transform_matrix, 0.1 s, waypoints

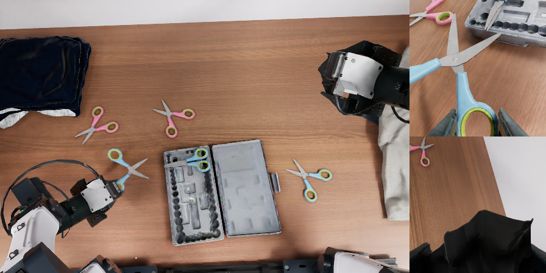R 335 -207 373, 59 51 -63, 80 -27 54, 68. L 216 245 74, 52 -61 -59, -84 -51 -21, 30. Camera 29 33 896, 36 -1 -93, -4 -100 0
right matrix: -0.105 0.799 0.592 0.335 0.821 -0.267 0.506 -0.207 0.562 0.539 -0.628 0.373; gripper: 0.068
left matrix: 0.173 -0.835 0.522 0.216 -0.605 -0.508 -0.613 0.245 0.777 -0.210 -0.593 0.074; gripper: 0.030

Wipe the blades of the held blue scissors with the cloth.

right matrix: 0.163 0.775 0.611 0.326 0.659 -0.546 0.517 -0.210 0.734 0.318 -0.599 0.387; gripper: 0.028
left matrix: 0.227 -0.854 0.468 0.229 -0.669 -0.486 -0.562 0.256 0.708 -0.185 -0.682 0.044; gripper: 0.000
